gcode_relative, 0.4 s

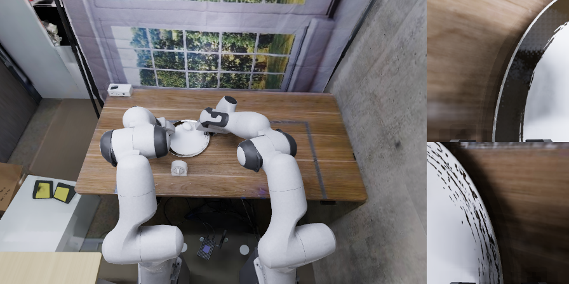R 669 47 25, -8 38 -92, 15 -91 -39, 28. L 624 301 29, 7 -38 -92, 16 -91 39, 29. Camera -187 32 1217, 56 -1 -83, 0 -100 1

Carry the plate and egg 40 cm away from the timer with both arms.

T1 G91 G1 X-0.8 Y2.5 Z-7.3 A-0.1 B-0.3 C0.0 S19.9
T2 G91 G1 X0.4 Y-3.6 Z-7.9 A-0.1 B0.2 C0.0 S19.7
